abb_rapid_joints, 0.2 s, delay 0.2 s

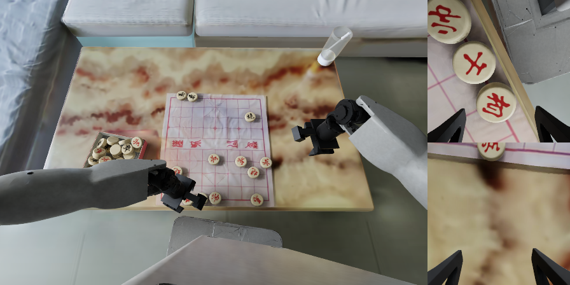R joints -26 -52 50 102 25 -25 80, 468 -225 139, -8 13 -99, 97 23 -4, 67. L joints 25 64 -81 -118 -11 30 46, 238 176 47, -12 -26 -96, -95 32 4, 66. Torso joints -485. Base. Head 8 68. Camera 154 66 822, 37 5 -93, 15 -99 0
T_ROB_R: MoveAbsJ [-26.5,-51.8,50.4,102.3,24.5,-24.8,79.9], vmax, fine, tool0;
T_ROB_R: g_MoveTo 67.3;
T_ROB_L: MoveAbsJ [24.8,63.9,-80.5,-117.7,-11.0,29.7,45.9], vmax, fine, tool0;
T_ROB_L: g_MoveTo 66.4;
Set_torso [-485.0];
Set_base [0.0,0.0,0.0];
Set_head [8.0,68.3];

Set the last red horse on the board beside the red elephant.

T_ROB_R: g_MoveTo 68.0;
T_ROB_L: MoveAbsJ [30.2,67.9,-80.8,-118.6,-14.9,23.7,55.5], vmax, fine, tool0;
T_ROB_L: g_MoveTo 67.7;
